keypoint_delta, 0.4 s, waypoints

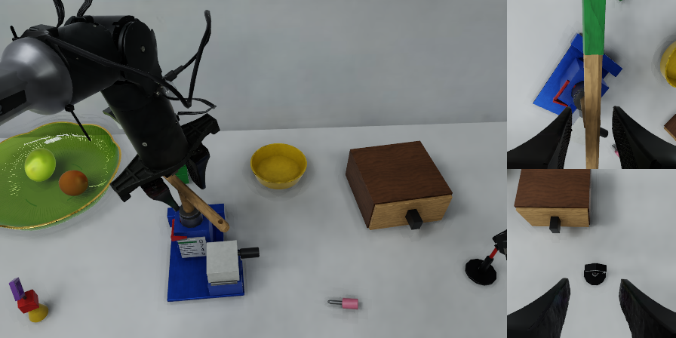R 310 421 282, -8 82 57, 99 0 14, 47. L -101 413 364, 16 98 8, 73 -17 66, 37. Camera 540, -2 72 69, 100 3 0

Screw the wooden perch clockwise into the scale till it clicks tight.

R500500500496500499504500501 L503515505495504493495500492
